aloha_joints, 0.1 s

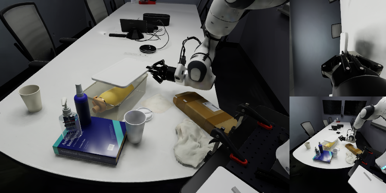R joints -23 68 -3 -93 136 106 106, 737 -157 123, 95 30 -6, -7 3 -100, 15. Camera 79 543 610, 57 -59 -57, -70 -72 5
[-0.393, 1.183, -0.044, -1.617, 2.377, 1.847, 1.844, 0.17]

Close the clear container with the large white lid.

[-0.393, 1.173, -0.044, -1.625, 2.376, 1.847, 1.846, 0.00]
